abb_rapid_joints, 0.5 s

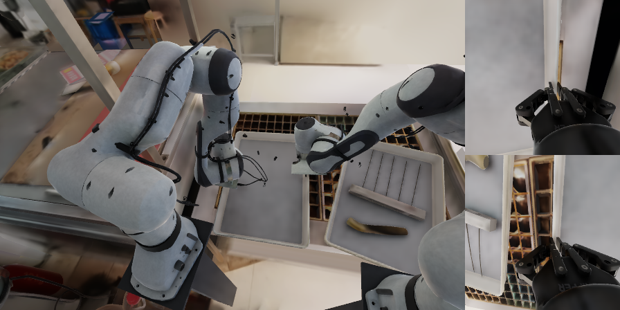R joints -4 82 30 -89 -79 141 67, 500 -67 63, 1 -15 -99, -10 98 -15, 13. L joints -8 71 -4 -124 -42 197 23, 369 310 59, -2 13 -99, -10 99 14, 16. Camera -118 -8 1012, 55 28 -79, 29 -95 -13
T_ROB_R: MoveAbsJ [-4.4,82.2,29.6,-89.0,-78.9,141.1,67.2], vmax, fine, tool0;
T_ROB_R: g_MoveTo 12.8;
T_ROB_L: MoveAbsJ [-7.7,70.8,-4.4,-124.2,-42.0,196.9,23.0], vmax, fine, tool0;
T_ROB_L: g_MoveTo 15.8;

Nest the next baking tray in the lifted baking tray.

T_ROB_R: MoveAbsJ [-4.4,81.9,29.7,-89.2,-78.8,141.1,67.1], vmax, fine, tool0;
T_ROB_R: g_MoveTo 0.0;
T_ROB_L: MoveAbsJ [-7.8,70.3,-4.5,-124.5,-42.0,197.0,23.0], vmax, fine, tool0;
T_ROB_L: g_MoveTo 0.1;
